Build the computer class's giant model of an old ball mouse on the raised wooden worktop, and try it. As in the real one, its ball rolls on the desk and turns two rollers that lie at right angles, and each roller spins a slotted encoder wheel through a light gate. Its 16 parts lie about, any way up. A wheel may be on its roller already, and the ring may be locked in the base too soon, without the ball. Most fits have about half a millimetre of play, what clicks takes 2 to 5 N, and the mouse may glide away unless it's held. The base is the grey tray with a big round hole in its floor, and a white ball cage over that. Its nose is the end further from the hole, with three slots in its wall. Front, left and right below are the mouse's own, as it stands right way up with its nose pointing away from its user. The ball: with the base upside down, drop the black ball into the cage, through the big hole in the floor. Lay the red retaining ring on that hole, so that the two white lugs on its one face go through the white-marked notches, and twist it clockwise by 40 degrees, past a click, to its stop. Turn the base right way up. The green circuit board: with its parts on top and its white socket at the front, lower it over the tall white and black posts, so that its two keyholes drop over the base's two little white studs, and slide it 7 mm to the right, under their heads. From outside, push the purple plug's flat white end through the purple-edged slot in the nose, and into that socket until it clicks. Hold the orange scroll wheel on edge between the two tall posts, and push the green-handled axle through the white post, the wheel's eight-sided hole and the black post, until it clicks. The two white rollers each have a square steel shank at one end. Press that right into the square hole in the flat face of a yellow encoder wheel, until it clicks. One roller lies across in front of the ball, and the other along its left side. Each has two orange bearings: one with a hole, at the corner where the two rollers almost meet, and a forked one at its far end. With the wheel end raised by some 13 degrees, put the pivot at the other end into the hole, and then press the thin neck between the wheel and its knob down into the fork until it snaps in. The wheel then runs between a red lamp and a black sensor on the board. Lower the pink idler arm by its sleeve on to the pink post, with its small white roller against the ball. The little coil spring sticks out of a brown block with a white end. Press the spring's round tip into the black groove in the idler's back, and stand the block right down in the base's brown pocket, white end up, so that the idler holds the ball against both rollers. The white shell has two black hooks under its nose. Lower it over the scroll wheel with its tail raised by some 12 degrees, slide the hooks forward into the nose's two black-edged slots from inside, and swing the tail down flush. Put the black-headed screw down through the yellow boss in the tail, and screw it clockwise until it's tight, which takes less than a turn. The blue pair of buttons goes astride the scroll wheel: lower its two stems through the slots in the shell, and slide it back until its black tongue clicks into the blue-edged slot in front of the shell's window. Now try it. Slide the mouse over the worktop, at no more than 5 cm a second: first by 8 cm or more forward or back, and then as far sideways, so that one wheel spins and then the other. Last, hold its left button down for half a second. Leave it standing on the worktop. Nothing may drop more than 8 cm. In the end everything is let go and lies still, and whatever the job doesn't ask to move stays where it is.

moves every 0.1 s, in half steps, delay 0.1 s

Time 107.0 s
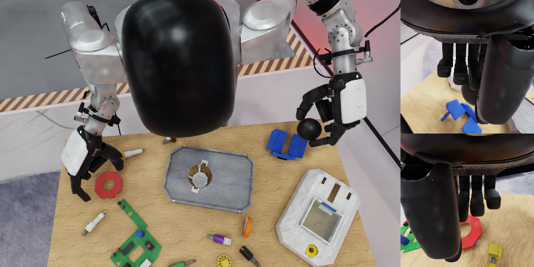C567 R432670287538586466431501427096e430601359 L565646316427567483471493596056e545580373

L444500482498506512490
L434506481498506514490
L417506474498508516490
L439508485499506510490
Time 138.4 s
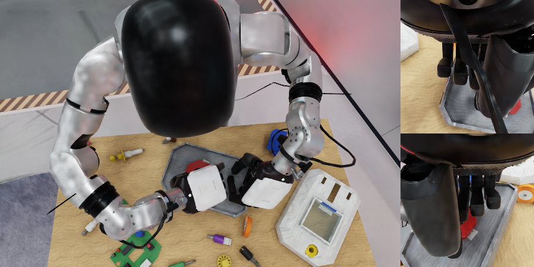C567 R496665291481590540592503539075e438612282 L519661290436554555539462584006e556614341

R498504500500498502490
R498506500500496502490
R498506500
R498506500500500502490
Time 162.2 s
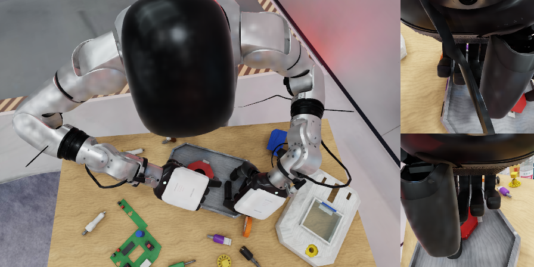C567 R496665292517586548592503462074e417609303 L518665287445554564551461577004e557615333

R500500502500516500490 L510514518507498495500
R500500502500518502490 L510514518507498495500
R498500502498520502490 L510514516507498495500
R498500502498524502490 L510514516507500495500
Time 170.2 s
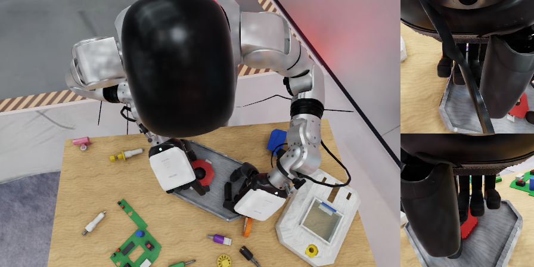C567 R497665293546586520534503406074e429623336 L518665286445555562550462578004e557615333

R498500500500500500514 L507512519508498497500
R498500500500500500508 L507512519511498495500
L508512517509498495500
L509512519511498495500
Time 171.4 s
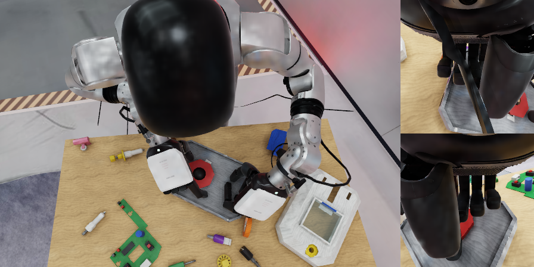C567 R495665292545587519532504405091e429623336 L518665286445556562550463578004e557615333

R488450486 L509512521511498495500
R491462489 L509512521511498495500
R499478494 L509512521511500495500
R505490497 L507512519508500497500
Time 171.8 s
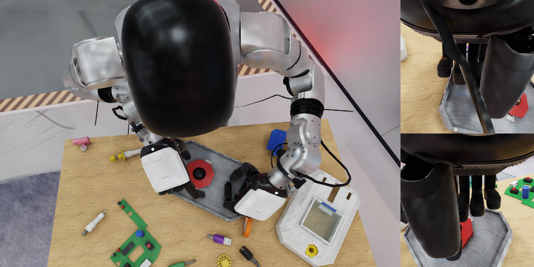C567 R493659291545587520532505406091e428623335 L518665286444555562550462578004e557615333

R506494499 L509514521509500495500
R506494499 L509512519509500495500
R506494501 L508512517508500497500
R506494501 L507512519508500497500
R504494501 L509512521508500497500
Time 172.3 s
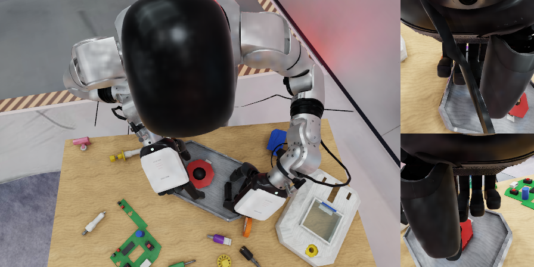C567 R493659290545587520533504406091e428623335 L518665286445555562550462578004e557615333

R504496501 L509512521510500497500
R502496500 L508512517508500497500
R502496498 L507512519509500495500
R502496498 L509514521511500495500
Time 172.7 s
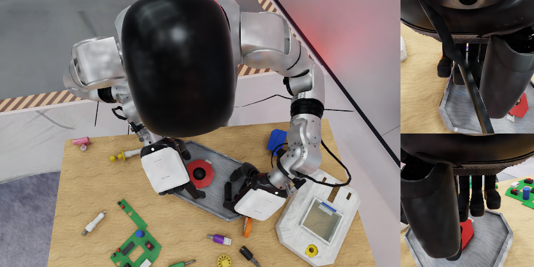C567 R493659290545587520533504406091e428623335 L518665286445555562550463578004e557615333

R502496500 L509512521511500495500
L509514521511500495500
L509512521511500495500
R502496500 L509512521509500495500
R502496500 L509514521508500497500
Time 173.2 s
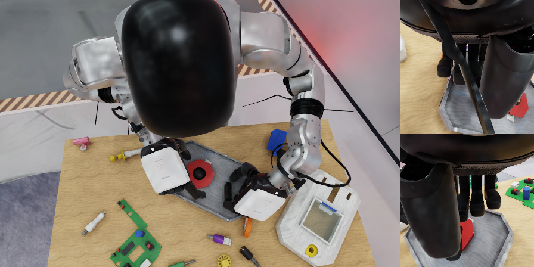C567 R494659290546587520533504406091e428623335 L518665286445555562550462578004e557615333

R502496498 L509512519508500497500
L508512517508500497500
L507512519508498497500
R500496498 L509512519511498495500
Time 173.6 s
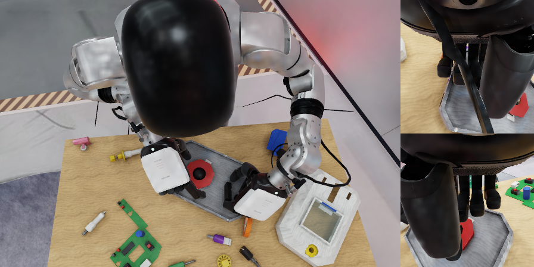C567 R494659291545587520533504406091e428623334 L518665286445555562551463578004e557615333

R500496498 L507512519509498495500
R510488497494484499500 L507512519508498497500
R519480495488470500500 L509512519509500495500
R525474495486458500500 L508512517508500497500
R527468496486458498500 L507512519508500497500
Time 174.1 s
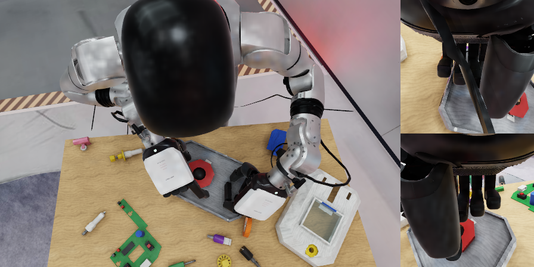C567 R495659291541589522544502410091e427623332 L518665286445556562550462578004e557615333

R523464491484456496500 L509514521510500497500
R518464484482452496500 L509512519510500497500
R514470490484450496496 L507512519510500497500
R512476498491452493500 L509514521511498495500
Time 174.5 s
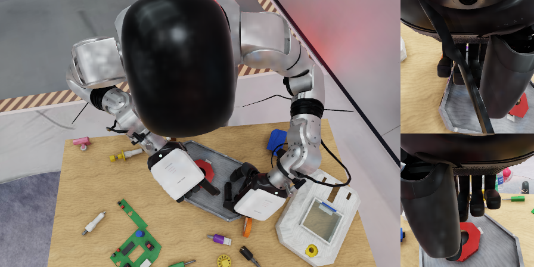C567 R498656289534591525566496425091e427622334 L518665286445555562550463578004e557615333

R500488498497454492500 L506508515506500497500
R489502492503456494500 L501504506502502498500
R457520472516470498487e462460436 L501488506
R436524451527484498487e472460444 L501472506500502498500
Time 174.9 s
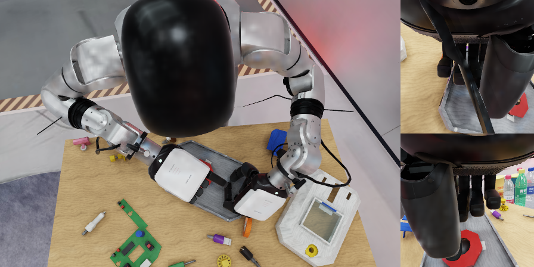C567 R499653290528591529585490449089e419617321 L518665286445555563550462578004e557615333

R433518442529494496495 L499466504
R438508437529510494495 L491442489498504500505
R442500437533524493494 L484424484500508498505
R448498440529528496500 L484426486500508498500
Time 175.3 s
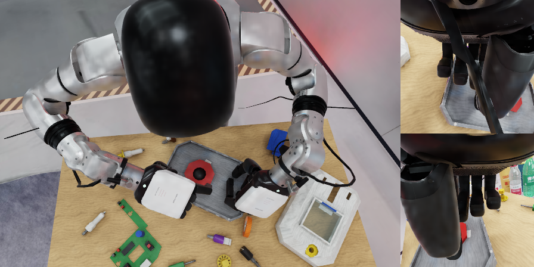C567 R490656285526585545590495456075e415612313 L518660287448555565551458575004e558614331

R446496440531532496500 L480430481503504496525
R446496438533536497500 L477430475503502492525
R446494440537540497500 L475440464500498488538
R448494442539542497500 L477460464500492486529e505460424
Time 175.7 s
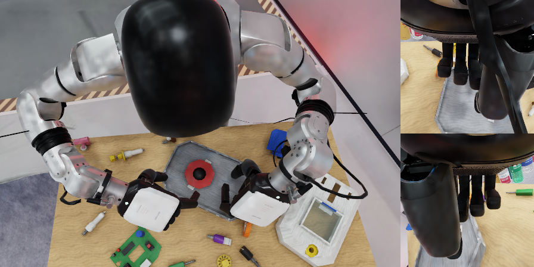C567 R484656282533575557584504446073e414610312 L515647283453557568552456573027e559611320

R451492447539544497500 L479484461501486482538e500460427
R451494449537546497500 L480498459501484480528
R454492453537546497500 L474524456499484476516
R455492457537544497500 L479542451498480467506
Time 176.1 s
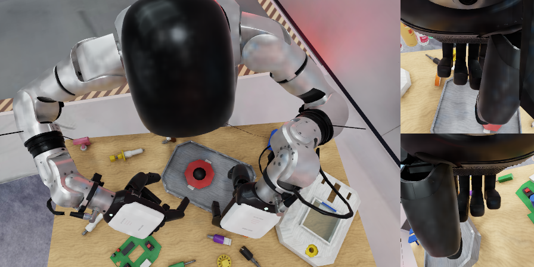C567 R478656280544561566575517436073e414609312 L511643277456561565543450575065e557606307

R457490460537544495500 L482564457501484464505
R459490464537542495500 L485576464501488462505e440492437
R465492461525534497500 L495556475500494472505e461490458
R467490463525534497500 L501550482500498474505
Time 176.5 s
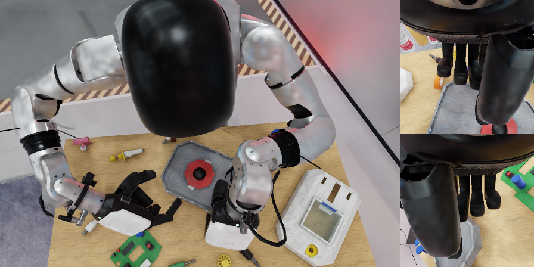C567 R475656280555544570565531430073e413608313 L506654271465568565528442576066e548606296

R466490467529538498500 L494548487501502478505
R464488471535542495500 L492546483499502482505
R466486471535542495500 L499540482496502485505
R469484473535540493500 L503534480491502493505
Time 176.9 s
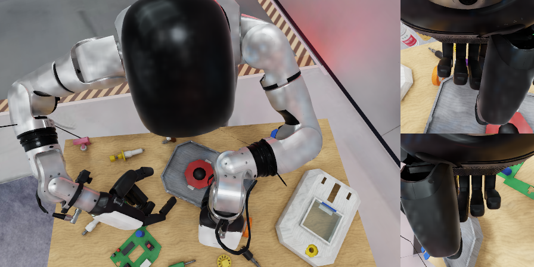C567 R473655282565530570556543429073e412606315 L506663272473568568521435573066e542607293

R469484475537542493500 L502534484492502497505
R471480476538540491500 L500518484492502499505
R471478476536540491500 L497502479492500501505
R473476476534540491500 L493492479492502501505
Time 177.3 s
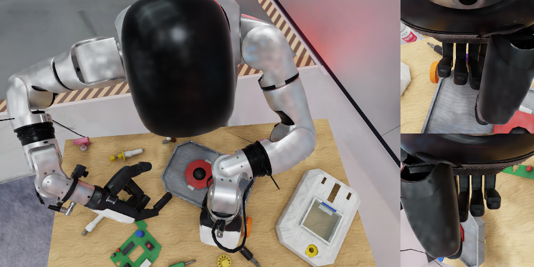C567 R471653285577511563547557433073e411605317 L507669273476569568519434573066e541609294

R473478474527538492500 L493492481492500501505
R476478470521532491500 L493492481492500501505
R476480468519530493500 L493490481492500501505
R474484472519530493500 L494492483494502501505
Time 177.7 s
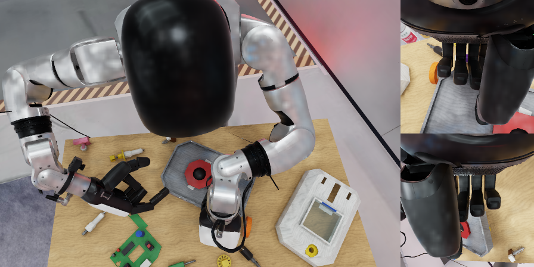C567 R470650287584497554542566438073e410603320 L506669272476570568519435574066e541609294

R473484474519530493500 L498494488494502501505
R474484470515528494500 L499496494498500500505
R476490468508522497500 L499496496498500500505
R476494466504518499500 L500498498500500500505
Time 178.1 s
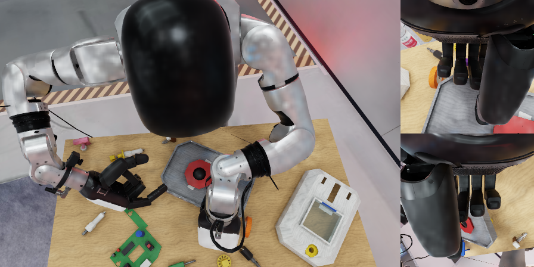C567 R469648288588488547540571442073e410602322 L506668270476571566520437575066e541609294

R478498467502516500500 L500502500500500500505
R476498466502516502500 L502502500500500500505
R477500464500516502500 L502502500500498500505
R477500464500516502500 L500500502500500500505
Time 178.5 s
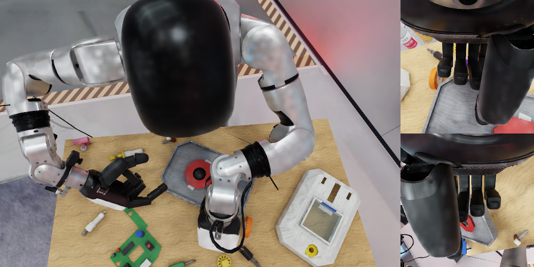C567 R469648288588487545540571442073e410602323 L506668270476572566520437575066e540609293

R480502471500512502500 L500500502500500500505
R486500482500508502500 L500500502500500500505
R493500491 L502500502500500500505
R497500495 L502500502502500500505
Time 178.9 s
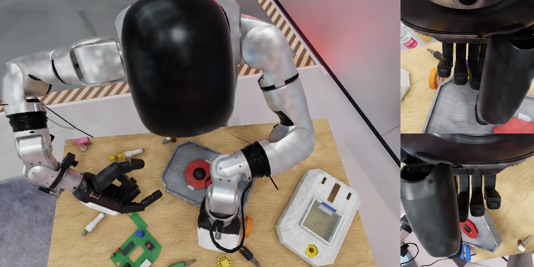C567 R467648284591488540536571440073e410602323 L506668270476572565520438576066e540609294

L500500502502500500505
L500500500500500500505
L500500500500500500505
L500500500500500500505
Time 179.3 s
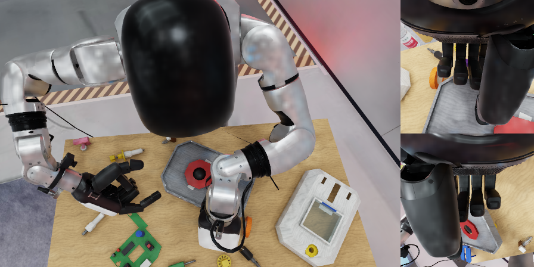C567 R466648284591488539535572440073e410602323 L506668270476571566519437575066e540609293

L498500500500500500505
L500502502509498495500
L501504506517498492500
L503506508524496487496
L505508511526496487500
L509506509526498486495
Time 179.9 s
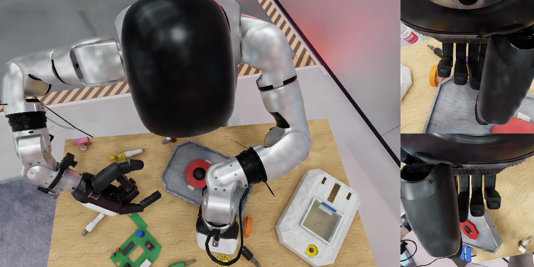C567 R466648284591488539535572440073e410602323 L506669271478566571515430570066e537608291

L509504509528500486500
L509502509526500487491
L509500509526500487493
L511500510519500491485
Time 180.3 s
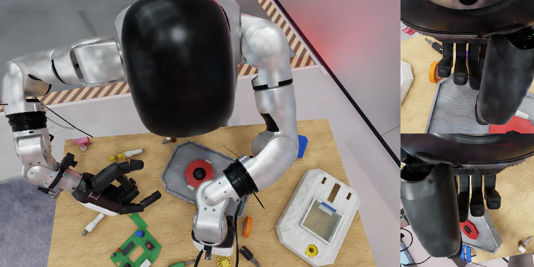C567 R466648284591488539535572440073e410602323 L506669272482556581510420559060e530606288

L511498508515498492488
L507498509511500493483
L505498505509500495488e489484490
L509490511505502497486e507482491
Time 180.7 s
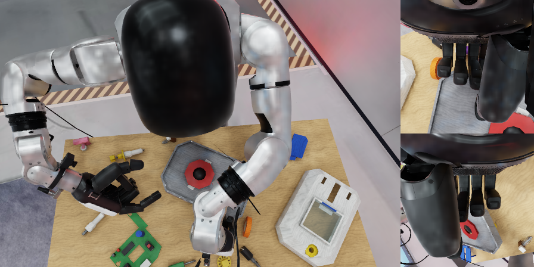C567 R466648284591488539535572440073e410602323 L507669273483550585507415552036e527605287

L512482518503500496492
L513478522500500498489
L509476525500500498493
L511476526500500498492
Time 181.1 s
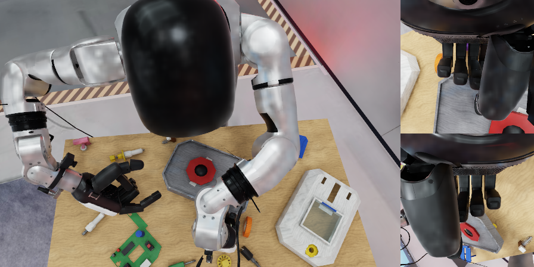C567 R466648284591488539535572440073e410602323 L508666275483549585506414551018e530602286

L511478526500502498495
L513480526500502500492e527476496
L513482524498500500495e525472495
L513488522
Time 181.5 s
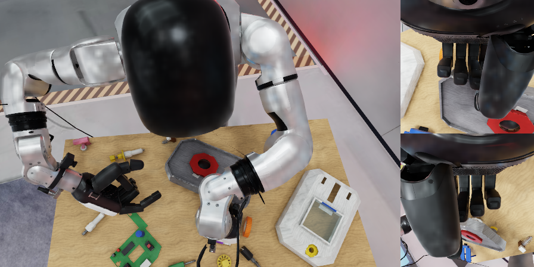C567 R466648284591488539535572440073e410602323 L510662280484548586506413550007e534600286

L508494515
L507494511
L508494513
L507496509
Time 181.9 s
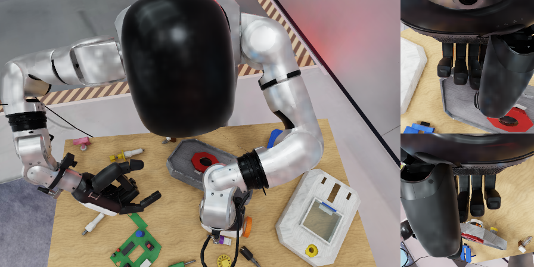C567 R466648284591488539535572440073e410602323 L511660283483550585507414551005e537598286

L505498505e501486494
L504498503e499486494
L503498505
L503500505
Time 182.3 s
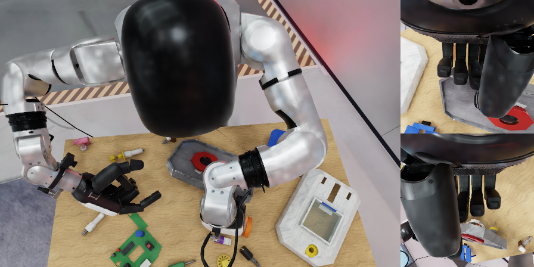C567 R466648284591488539535572440073e410602323 L512660283484550585507415552005e538596285

L502498502
hold
hold
hold
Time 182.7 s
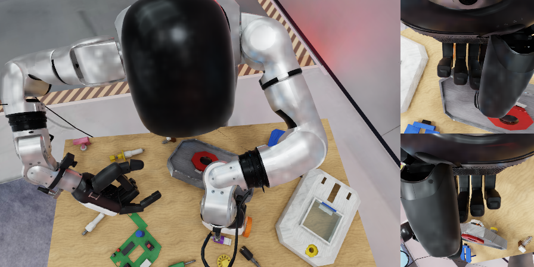C567 R466648284591488539535572440073e410602323 L512660284484550585506414551005e538596285

hold
hold
L483492492494512503500
L468482485487522506500
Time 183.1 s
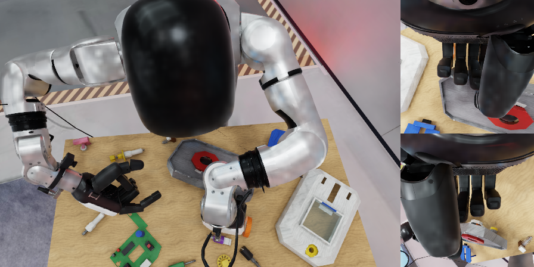C567 R466648284591488539535572440073e410602323 L512660284484550585506414551005e537596285

L454476479481532509500
L451476477478534511500
L454478479476532515500
L460480482475532517500
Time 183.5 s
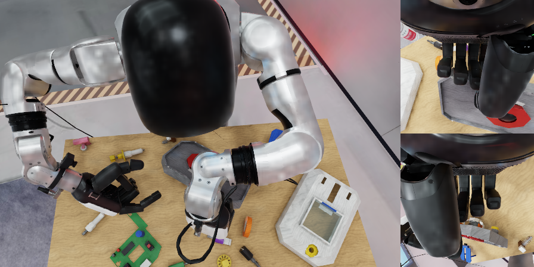C567 R466648284591488539535572440073e410602323 L505656281496557582519420557005e535593283

L464480485475530519500
L464478483475530521500e508482499
L466476481475528523500e518484502
L470478486474528525500
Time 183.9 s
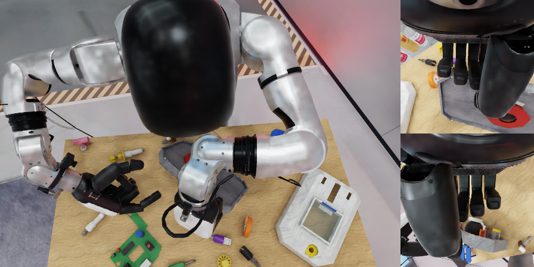C567 R466648284591488539535572440073e410602323 L500653280504566575537430561005e536592283

L477482495478526525500
L479480493476526529500
L483480492473522533500
L485478490471522534500
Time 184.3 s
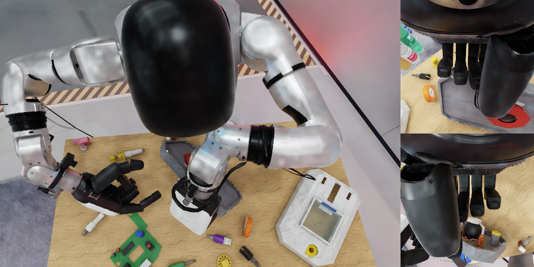C567 R466648284591488539535572440073e410602323 L499651280504574567553441561005e543591286

L489478490471518536500
L493478493470518538500
L499478494468514540500
L502480498468512540500
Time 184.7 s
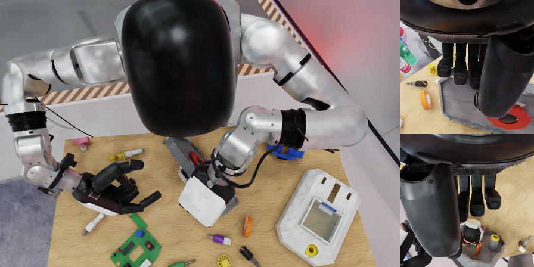C567 R466648284591488539535572440073e410602323 L502650282496581559567458562005e556592296

L504482499468506540500
L504486499471502536500
L494486499477502533500
L497490495482498526500
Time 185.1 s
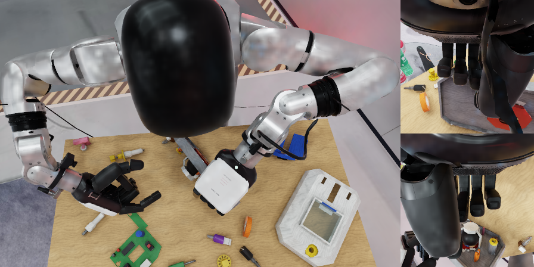C567 R466648284591488539535572440073e410602323 L506649285482585549574479564006e567584313

L497492495485498522499
L496494497485496520499
L498494498485496518499
L500496498488496516499
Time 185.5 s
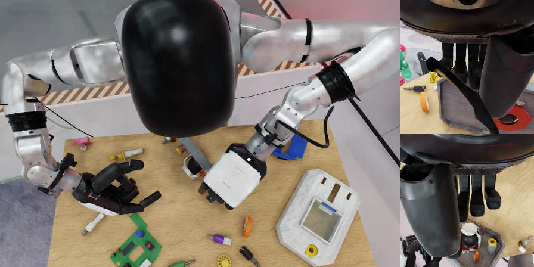C567 R466648284591488539535572440073e410602323 L508649286473586544574489566006e568576319

L504498501488496514499
L501498504492498511499
L495496507495500509499
L493496505497502506500
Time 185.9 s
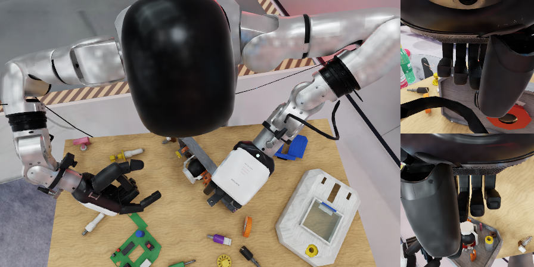C567 R466648284591488539535572440073e410602323 L510649285467587538572497569006e568573322

L493496505
L493498505
L491498505
L493498505
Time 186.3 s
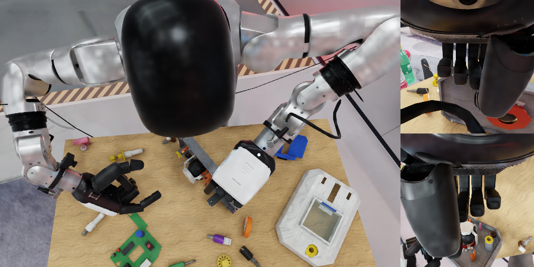C567 R466648284591488539535572440073e410602323 L510649285467587537572499569006e568573322

L493498505
L495498503
L495498503
hold
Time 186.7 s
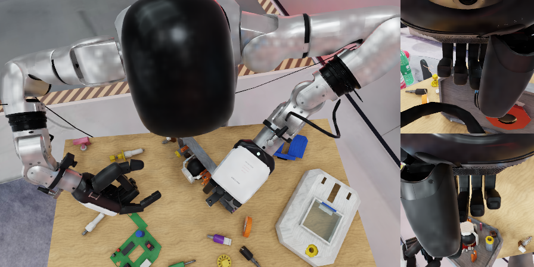C567 R466648284591488539535572440073e410602323 L509648285466586537573499569006e568573322

hold
hold
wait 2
R525516506499500496500 L500502500500500502500
R547528509497500494500 L498502500499502504500
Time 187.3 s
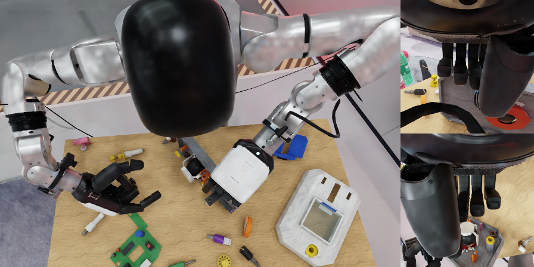C567 R467648284591488539535571440073e410602323 L509648285465586537573500568006e568573322

R557536514497500492500 L498504498497502506500
R538526517
R532522515
R531518510502496502500 L498502500500502502500
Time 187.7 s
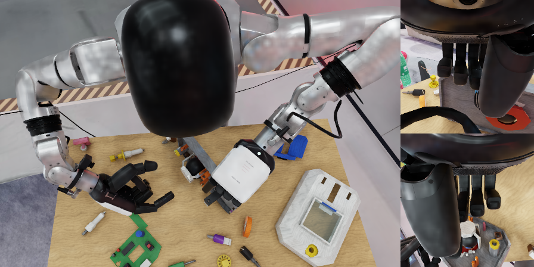C567 R474653284591486539537569438073e412608323 L509649285464586536573502568006e568573322

R535516507502494500500
R529516510504494503500 L498502500499502504500
R525514510504496501500
R521512511504496501500
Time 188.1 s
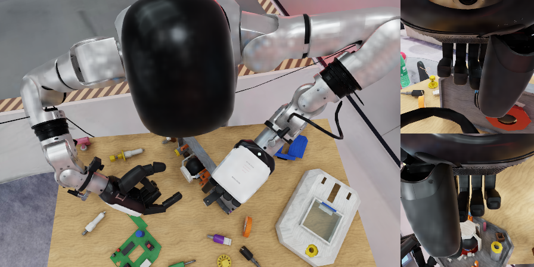C567 R479655285590487541538569439073e414610321 L508649285463586536574503567006e568573322

R521508509
R519508509504496501500
R519508507 L498500500500500502500
R517506506
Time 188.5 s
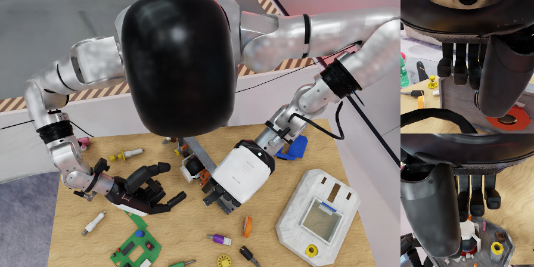C567 R482657285590487542538570440073e414612320 L508649285463585536574504567006e568573322

R511504508
R507502507
R505498505
R505498505
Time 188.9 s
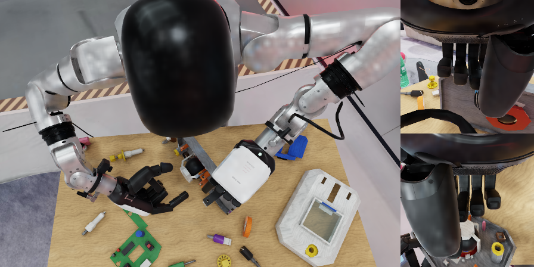C567 R483658285590487543538571441072e415613320 L508649285462585536574504567006e568573322

R505498505
R505498505
R504498503
hold
hold
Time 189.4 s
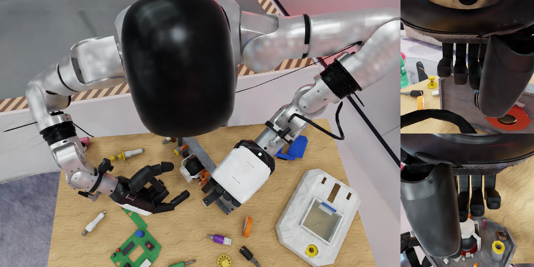C567 R483658286589486543539571441072e415613320 L508649285462585536574504567006e568573322

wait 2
R507506507
R512512514502500498500
R516514516
R512512514
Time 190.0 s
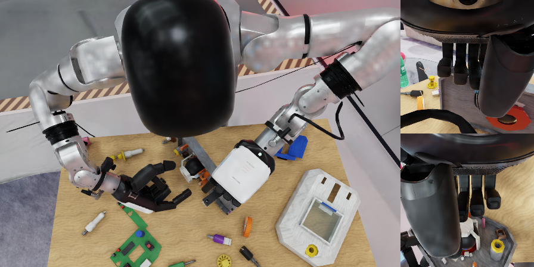C567 R485659287589485543539571442072e416614321 L508649285462585536574504567006e568573322

R507508509
R507506509500500500492
R509506511500500498492
R510508514
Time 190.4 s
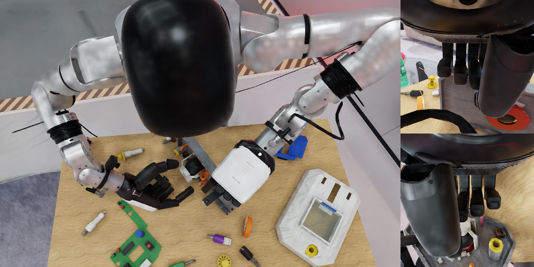C567 R486660289589485542539571442067e416615321 L508649285462585536574504567006e568573322

R508510513
R505508511
R501506508
R499502506500500500460
